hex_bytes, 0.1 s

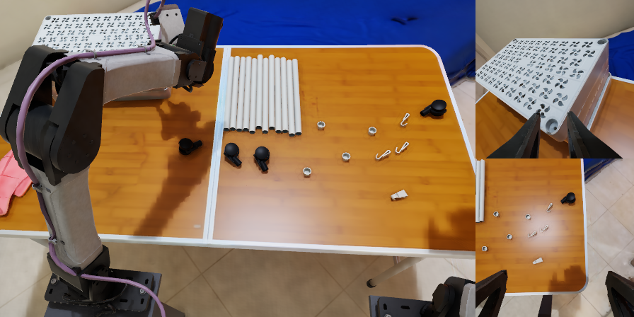R 388 381 310, 5 86 50, 100 -1 -9, 90. L -213 525 591, -64 34 70, 77 34 54, 23. Camera 704, -4 87 50, 100 5 0

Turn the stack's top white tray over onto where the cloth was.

80080080080080080000082D8998647FD83D80FCD3
